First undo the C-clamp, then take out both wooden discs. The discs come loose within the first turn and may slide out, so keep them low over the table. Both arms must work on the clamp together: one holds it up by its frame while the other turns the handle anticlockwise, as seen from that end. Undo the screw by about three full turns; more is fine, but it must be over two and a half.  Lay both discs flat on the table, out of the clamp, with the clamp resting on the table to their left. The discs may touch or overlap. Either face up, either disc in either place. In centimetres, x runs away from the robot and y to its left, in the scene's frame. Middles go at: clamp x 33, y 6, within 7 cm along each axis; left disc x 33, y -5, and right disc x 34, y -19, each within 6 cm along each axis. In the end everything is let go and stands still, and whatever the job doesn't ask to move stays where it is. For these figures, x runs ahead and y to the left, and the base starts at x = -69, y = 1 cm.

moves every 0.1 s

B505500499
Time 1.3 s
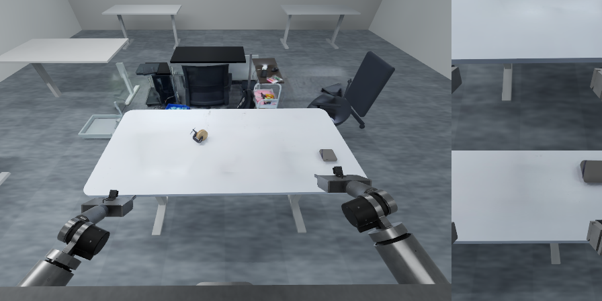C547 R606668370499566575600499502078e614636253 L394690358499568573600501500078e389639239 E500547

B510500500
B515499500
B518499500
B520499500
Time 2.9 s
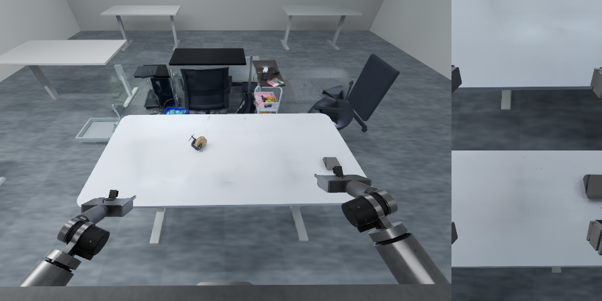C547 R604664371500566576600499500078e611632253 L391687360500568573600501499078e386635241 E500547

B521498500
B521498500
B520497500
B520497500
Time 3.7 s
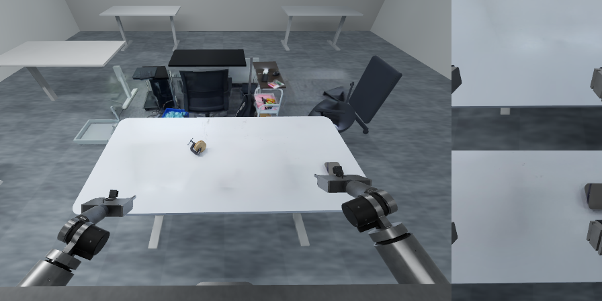C548 R603666368500566576600499501078e611634250 L391689356499568573600501500078e386637237 E500547

B521498500
B521498500
B521498500
B520498500
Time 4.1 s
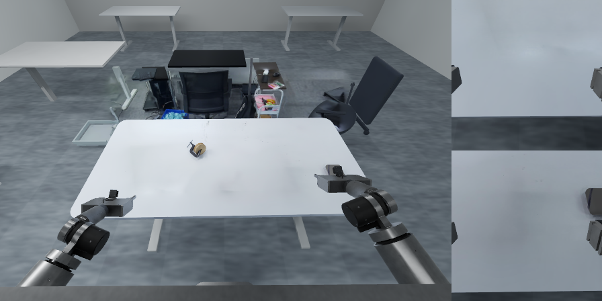C548 R605666369499566576600499501078e613634251 L393688356499568573600501500078e388636237 E500547

B520498500
B520498500
B520498500
B521498500
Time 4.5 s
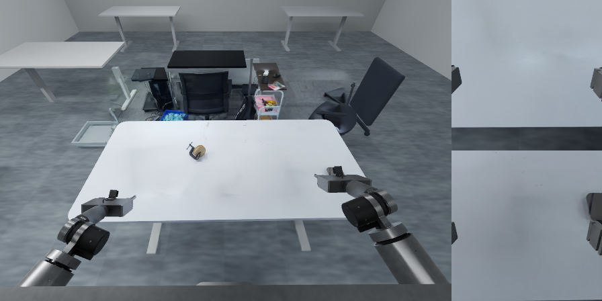C547 R603664370500566576600499501078e611632252 L391686358499568573600501500078e386634239 E500547

B521498500
B521498500
B521498500
B520497500
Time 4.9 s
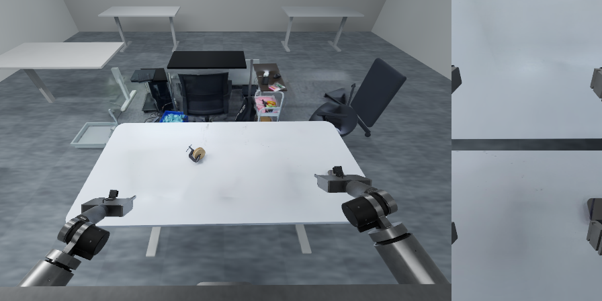C547 R604665369499566576600499502078e613633252 L392688356499568573600501501078e389636237 E500547

B520497500
B520497500
B520498500
B520498500
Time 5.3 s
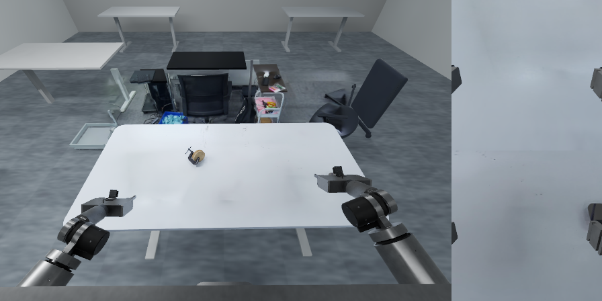C547 R604664368500566576600499501078e612632250 L392687356499568573600501500078e387635236 E500547

B521498500
B521498500
B521498500
B521498500
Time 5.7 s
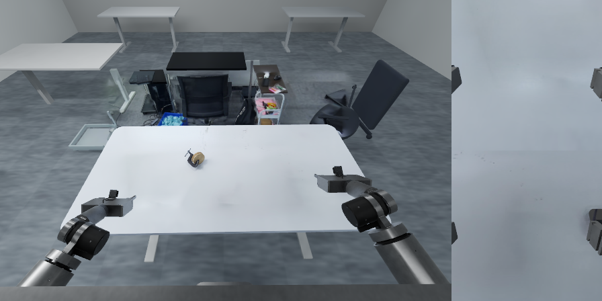C547 R604664370500566576600499500078e611632252 L391686360500568573600501499078e386635241 E500547

B520498500
B520498500
B520498500
B520498500
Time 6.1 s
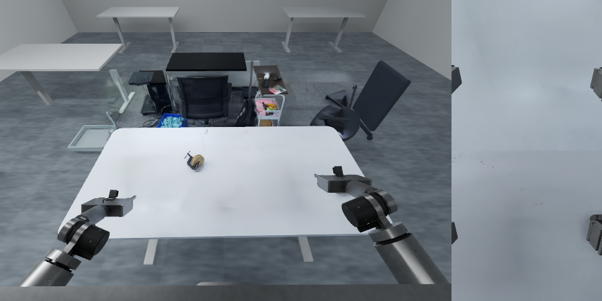C547 R603668369500566576600499501078e610636251 L391690358500568573600501499078e385638239 E500547

B521498500
B521498500
B521498500
B520498500
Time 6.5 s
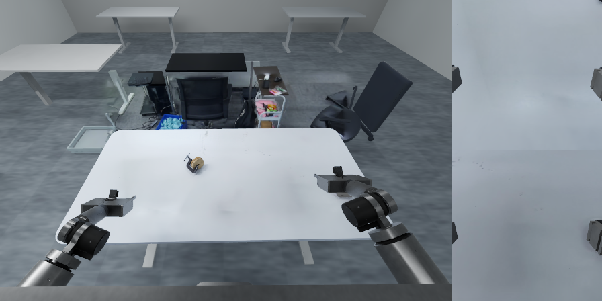C548 R601667371500566576600499501078e609635253 L389690360500568573600501499078e384638241 E500547

B520497500
B520497500
B520497500
B521498500
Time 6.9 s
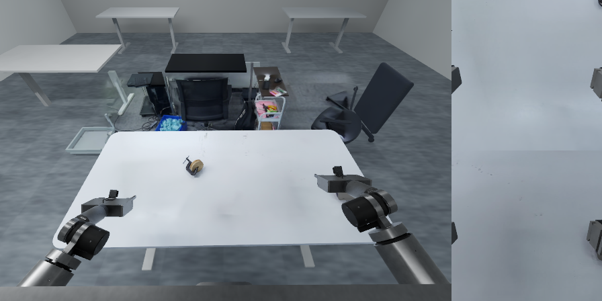C547 R604665371499566576600499502078e612633254 L392688359499568573600501500078e387636240 E500547

B521498500
B521498500
B521498500
B520498500
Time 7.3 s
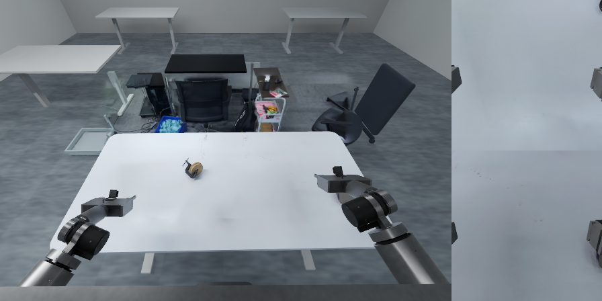C546 R604664373499566576600499502078e613632255 L392687360499568573600501500078e388635240 E500547

B520498500
B520498500
B520498500
B521498500
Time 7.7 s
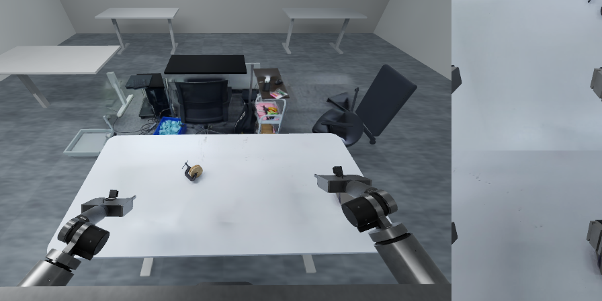C548 R603669371500566576600499501078e611637253 L391691358499568573600501500078e386640239 E500547

B521498500
B521498500
B520498500
B520498500
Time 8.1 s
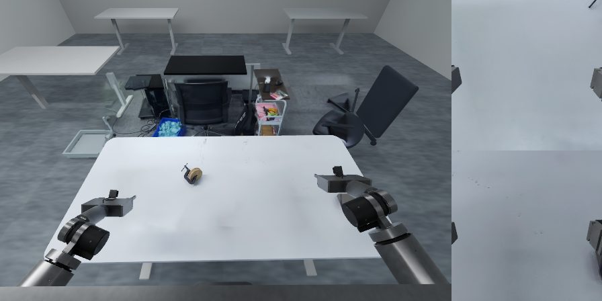C548 R604668368499566576600499501078e613636250 L392691355499568573600501500078e388639236 E500547

B520498500
B520497500
B521497500
B521497500
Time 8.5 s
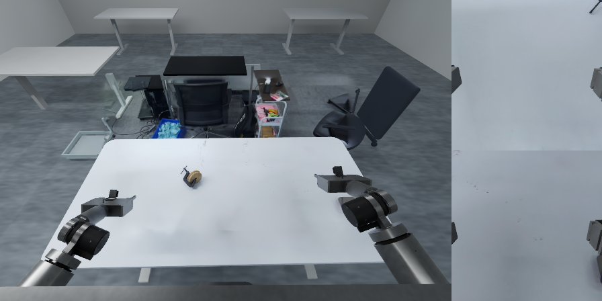C548 R604667369499566576600499502078e613635251 L392689356499568573600501500078e388637236 E500547

B521498500
B521498500
B520498500
B520498500
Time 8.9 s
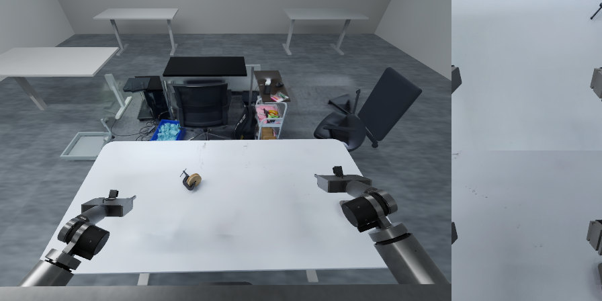C547 R605667370499566576600499502078e614635252 L393689356498568573600501501078e390638237 E500547

B520498500
B520498500
B520498500
B521498500
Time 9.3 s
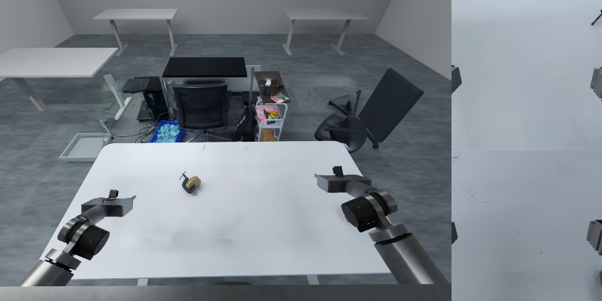C547 R601668367498566576600499503078e611636250 L390691352498568573600501501078e387639233 E500547

B521498500
B521498500
B521498500
B520498500
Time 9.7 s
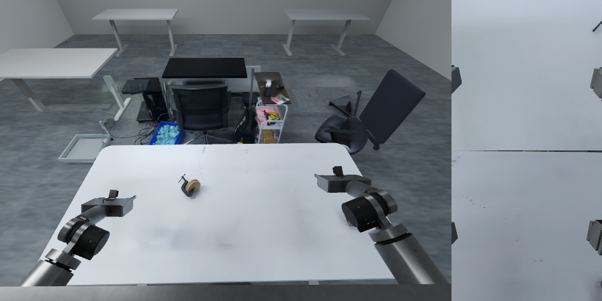C547 R604666369500566576600499501078e612634251 L392688357499568573600501500078e387636238 E500547

B520498500
B520498500
B520498500
B521497500
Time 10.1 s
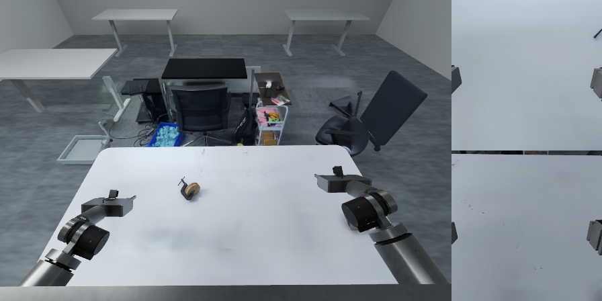C547 R603665369499566576600499502078e612633251 L391688356499568573600501500078e387636237 E500547

B521497500
B521497500
B521498500
B520498500
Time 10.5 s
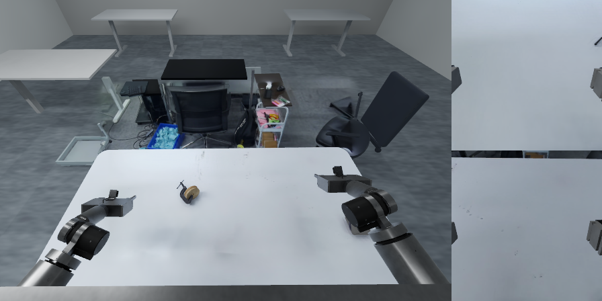C547 R604665369500566576600499501078e612633252 L392687357499568573600501500078e388636238 E500547

B520498500
B520498500
B520498500
B520498500
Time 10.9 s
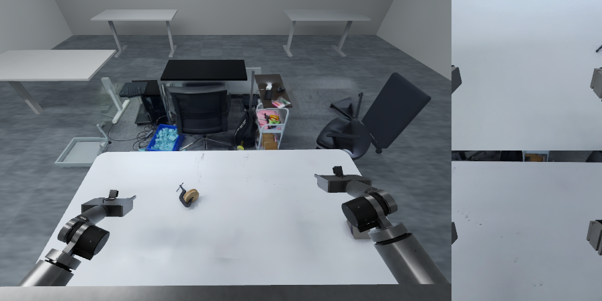C547 R603666366500566576600499500078e610634248 L391689356500568573600501499078e385637237 E500547

B521498500
B521498500
B521498500
B516498500
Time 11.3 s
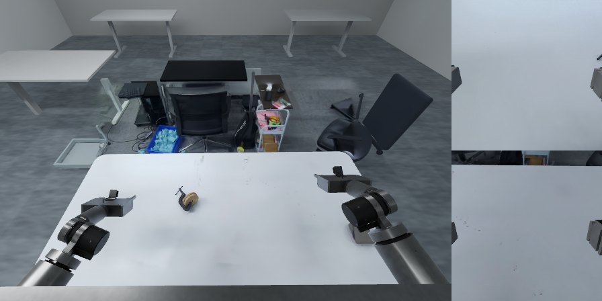C547 R603666369500566576600499500078e610634250 L391689359500568573600501499078e385637239 E500547

B510498500
B506498500
hold
hold
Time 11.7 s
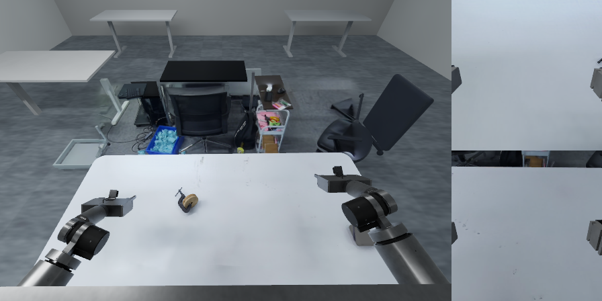C547 R603666368500566576600499500078e610634250 L391689358500568573600501499078e385637239 E500547

hold
hold
R496497499500499500462 L504498502500502500466
R491494497499498500462 L507496503499504500466
R479488494498496500482e513496505 L515492507498509499486
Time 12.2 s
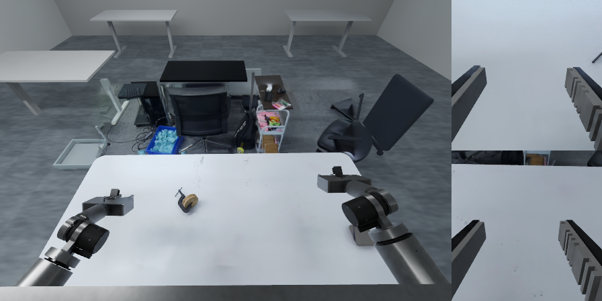C547 R600665367499567575600499502043e610634251 L393687359504569572600501494047e382636242 E500547

R470483492498494500500e516495508 L523488510498514498500
R462477489498491499500 L531483514497519498500
R453472487497490500500 L537480517496522497500
R452470486497490500500e502492523 L539476519495524497500
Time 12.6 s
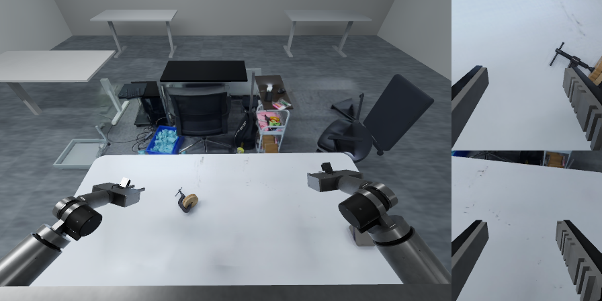C547 R586656363492569572599499513041e612632255 L406681364524571566595496469045e369632253 E500547

R450470486497489501500e504489528 L541476519495525497500
R453471486496489500500 L540476519496524497500
R451470487497489500500 L539476518496523497500
R457474489498491500500e491487529 L532479516496519498500
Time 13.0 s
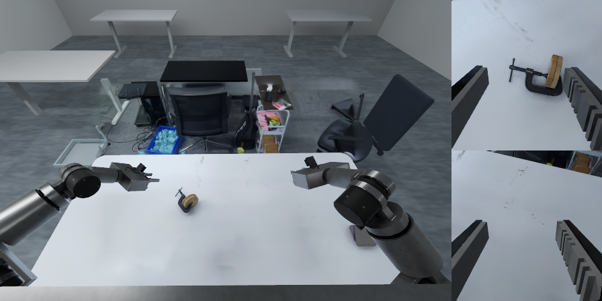C547 R565643357480573566596500529040e609628267 L424672371548574547577490437045e361617278 E500547

R464478490498493500500e496485528 L526482514497515498500
R478486494498495499500 L518489509498510498500
R486491496499497500500 L512492506499506498500
R493496498 L505496502
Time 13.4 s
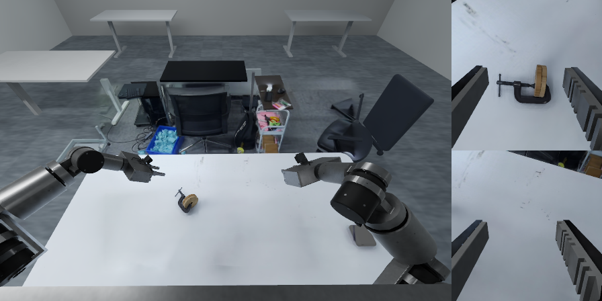C547 R556636353475574562593501537040e610623275 L434666373556574536566486426045e367608286 E500547

R498499499e504497503
Re505498503
hold
hold
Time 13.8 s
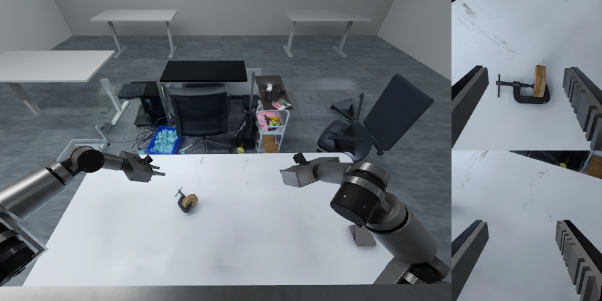C547 R555636352474574562593501538040e610622275 L434666373556574536566486426045e367608286 E500547

hold
R500507500e501507501 L500507500e501507500
R500514500e501514501 L500514500e501514500
R500518500e500518500 L500518500e500518501
R500518500e500518500 L500518500e500517501
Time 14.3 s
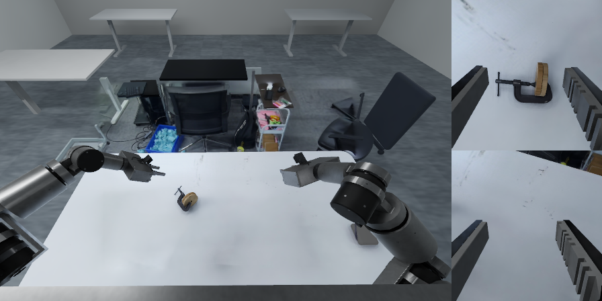C547 R551636352474574562593501537040e606622274 L430666374557574535565486425045e363608288 E500547

R500518500e500518500 L500518500e500517501
R500518500e500518500 L500518500e501518500
R499518500e500518500 L500518500e501518500
R500518500e500518500 L500518500e500518500
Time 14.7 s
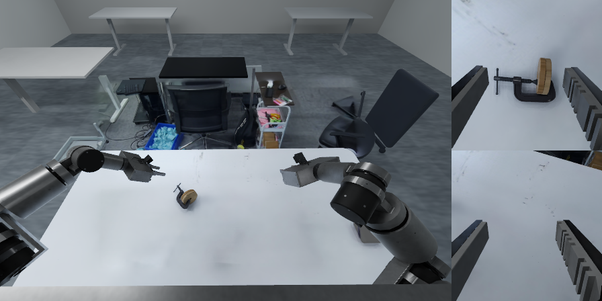C547 R552635355474574562593502538040e608621278 L432665375556574536566486426045e365607289 E500547

R500517500e501518500 L500518500e500518501
R500518500e501518500 L500518500e500518500
R500518500e500518500 L500518500e500518500
R500518500e500518500 L500518500e500518500
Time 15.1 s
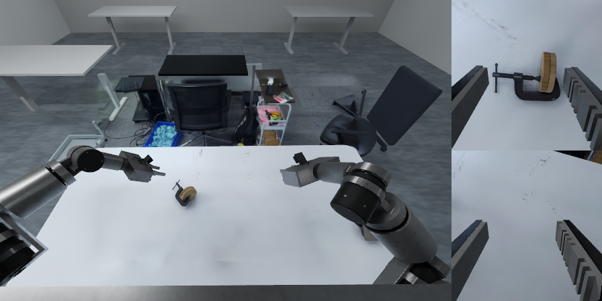C547 R553635353473574562592502539040e609622277 L432666372556574536566486427045e366608285 E500547

R500518500e500518500 L501518500e500518501
R500518500e500518500 L500518500e500518500
R500518500e500518500 L500518500e500518500
R500517499e500519503 L501516500e498519501
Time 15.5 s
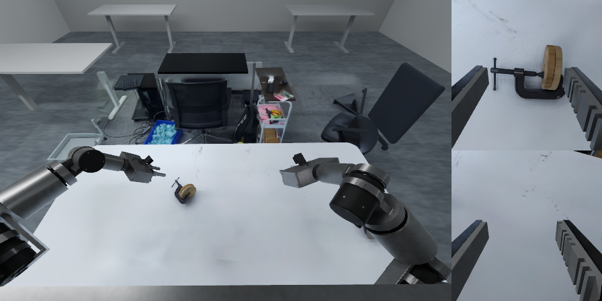C547 R553638353473574562592502538040e609624276 L433669373556574536566486426045e367610286 E500547

R500519500e500521503 L500519500e498521501
R500518500e500519501 L499519500e499520500
R500518500e500518500 L499518500e500518500
R500518500e500518500 L500518500e500518500
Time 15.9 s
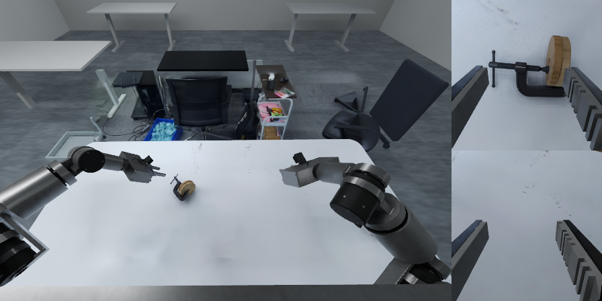C547 R552636351473573562593502537040e608623273 L432668372556574536565486425045e365609285 E500547

R500517500e500520503 L501516500e498519501
R500518500e500521504 L500518500e498521501
R500518500e500520501 L500518500e499519501
R500518500e500519500 L500518501e500518501
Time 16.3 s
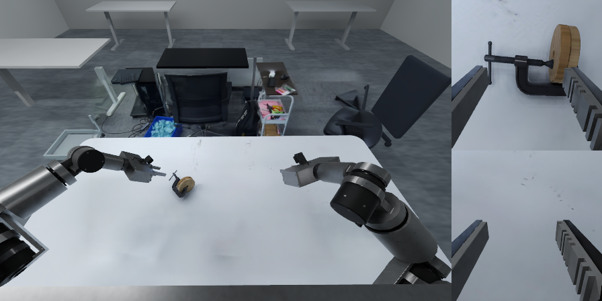C548 R551637353474574562592501538040e607624277 L430668373556574536566486426045e364610286 E500547

R500518500e501518500 L500518500e500518500
R500518500e501518500 L500518500e500518500
R500518500e500518500 L500518500e500518500
R500518500e500518500 L500518500e500518500
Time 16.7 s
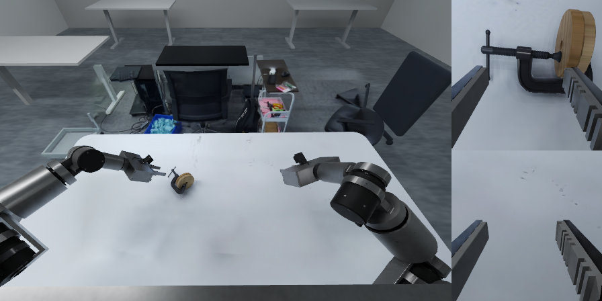C547 R554633352474574562593501537040e610620275 L434663372557574536565486426045e367606286 E500547

R500518500e500518500 L500518500e500518500
R500518500e501518500 L500518500e500518500
R500512500e501512500 L500512500e500512500
R499506499e500506500 L500505500e500506500
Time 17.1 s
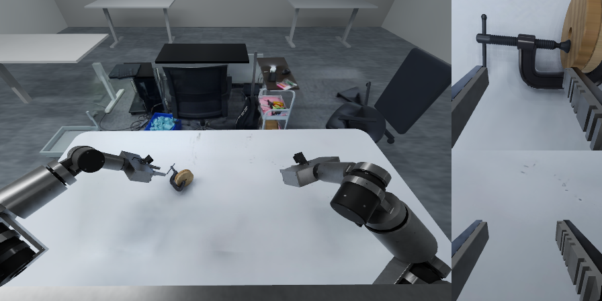C548 R552637352473574562592501538040e608624275 L432668371556574536566486426045e365610285 E500547

R499503500e500503500 L500502500e500503500
R500503500e500504501 L500503500e499503501
R500502500e500504501 L500503500e499504501
R500502500e500505502 L500503500e499505501
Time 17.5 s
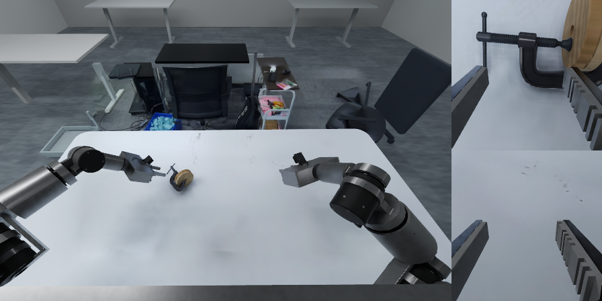C548 R552637352473574562592502538040e608624274 L432668371556574536566486426045e365610285 E500547

R500502500e500505503 L500503500e498505501
R500503500e500506503 L500502500e497505501
R500504500e500505501 L500504500e499505501
R500503500e500504501 L500503500e500503500
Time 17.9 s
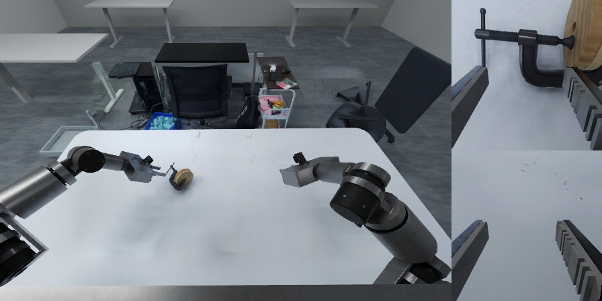C547 R549635357474574562593501537040e605621279 L429666377557574535565486425045e362607291 E500547

R500503500e500504501 L500503500e499504500
R500503500e500505502 L500503500e499504501
R500502500e500505503 L500503500e498505501
R500503500e500506504 L500503500e498506501
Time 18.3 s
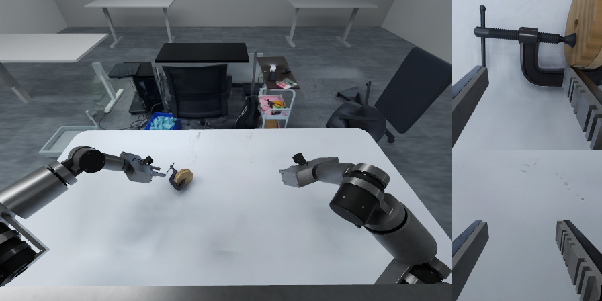C547 R549636357474574562593502537040e605622279 L429666377557574535565486425045e362608291 E500547

R500503500e500507504 L500503500e497506501
R500504500e500505501 L499504501e499505501
R500502500e500503500 L500502500e500503500
R500503500e500504501 L500502500e499503500
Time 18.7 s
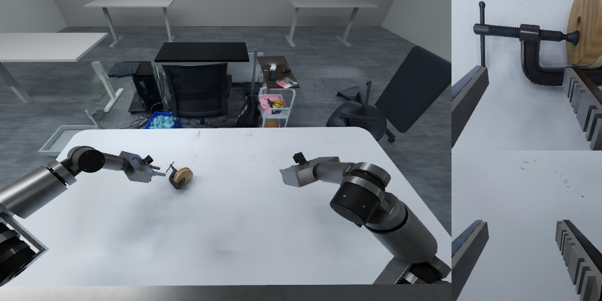C547 R551636353474574562593501537040e606623275 L430667374557574535565486425045e363609289 E500547

R500503500e501504501 L500503500e499504501
Re500504502 Le499504501
Re500503503 Le498503501
Re500503503 Le498503501
Re500503503 Le498503501
Re500503503 Le498503501
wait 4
L503504502
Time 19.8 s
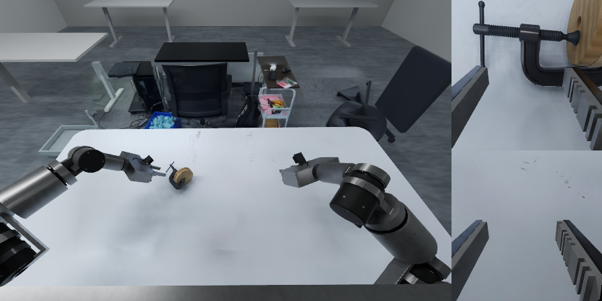C547 R550636353474574562593502537040e606623275 L431667374557574535565486425045e363609289 E500547

L506508503
L512512505
L515516507500499501500
L514515506
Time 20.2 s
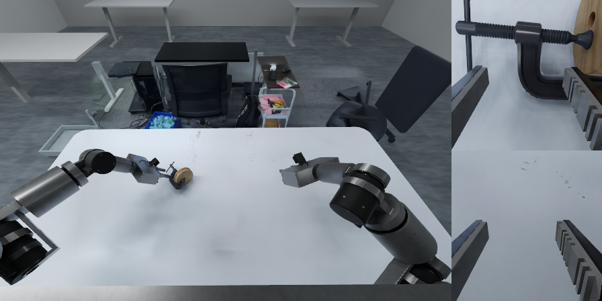C547 R550636353474574562593502537040e606623275 L435674376556575535566486426045e369610291 E500547

L511512505
L510511506
L510511506
L509509505
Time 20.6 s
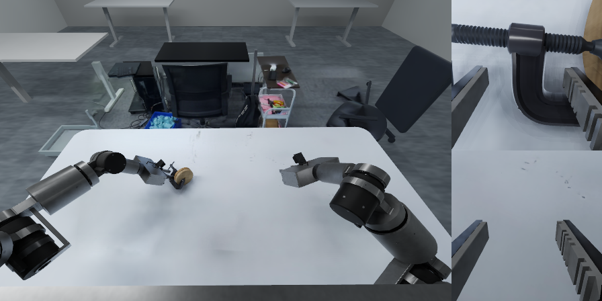C547 R550636353474574562593502537040e606623275 L439679379555575536566487426045e375610293 E500547

L507507504
L504504502
hold
hold
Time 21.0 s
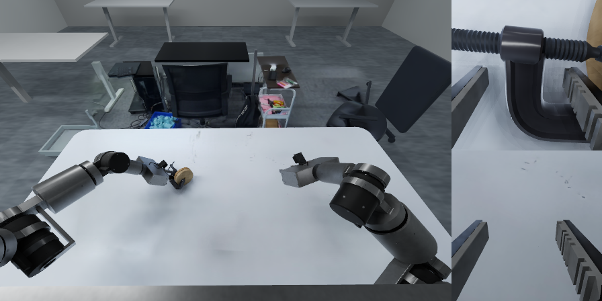C547 R550636353474574562593502537040e606623275 L440680379556575535565487426045e377609294 E500547

hold
L500500500500500499460
L500500500500500499460
L500500501500500499476
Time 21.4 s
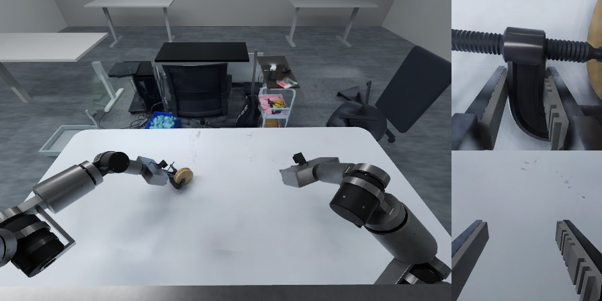C547 R550636353474574562593502537040e606623275 L440680379556575535565486426019e377609294 E500547

L500500500500500500482
L500500500500500500482
L500500500500500500482
hold
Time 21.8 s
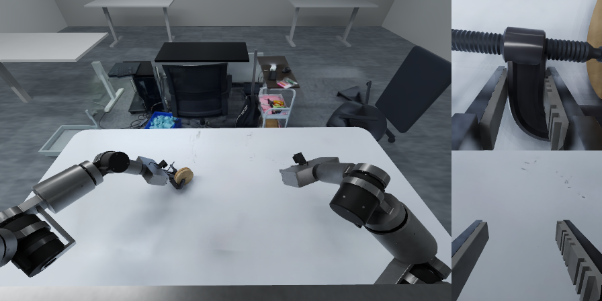C547 R550636353474574562593502537040e606623275 L440680379556575535566486426019e377609294 E500547

hold
hold
R499500500 L500495500
R497500500 L500489500
R494500500500499500500 L503484499
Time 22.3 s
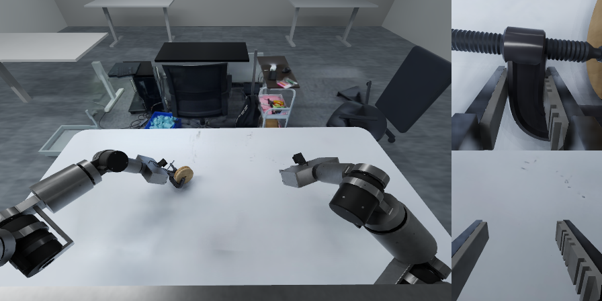C547 R550637353474574562593501537040e606623275 L441677379556575535566486426019e376610293 E500547

R491500500499498500500e502495508 L506481498
R488500500e500493510 L508486497505500502490
R485499501500498499500 L508492497510499505490
R481499501499497499500 L515494494516498508490
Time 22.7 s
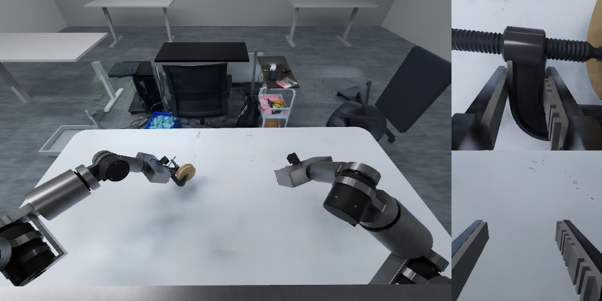C547 R545637353473575561592501539040e604621278 L444671379552573545568497426019e375614289 E500547

R477499500499497499500 L522490492521497510490
R474499500499497499500 L527489489522497512490
R472498500498497499500 L528488489523497513490
R470498500498496499500 L529487489522497514490
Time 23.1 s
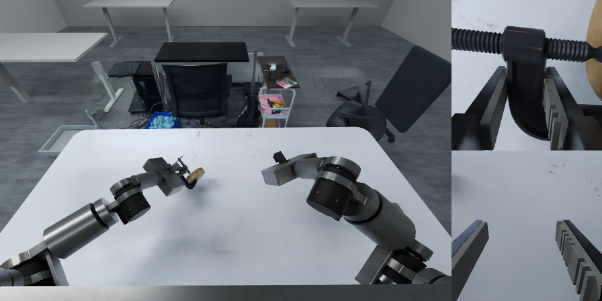C547 R535636353472577558590501543040e598618282 L453667375538564567568529433019e384626275 E500547

R469498500498496499500e487487514 L529486488521496515490
R469498500498496500500e488486515 L530487488521497515490
R470498500499496499500 L530487489521499515490
R470499500499496499500 L529487489520504514490
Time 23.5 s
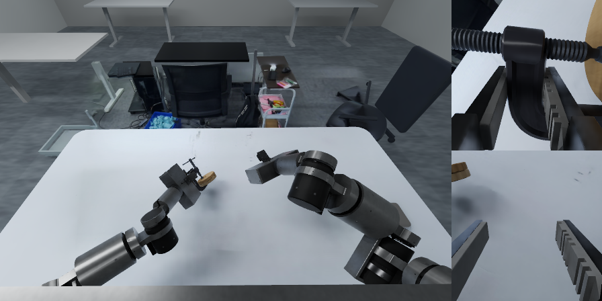C547 R521636353470579554587501549040e590612288 L467661370522544587558566452019e403633262 E500547

R470498500499496499500 L529488489520510515490e500501499
R470498500498497499500e487482514 L527490490519511515490e495500505
R470498499498496499500e489479515 L526492491519511515490
R474498500499496499500 L524495491518513513490
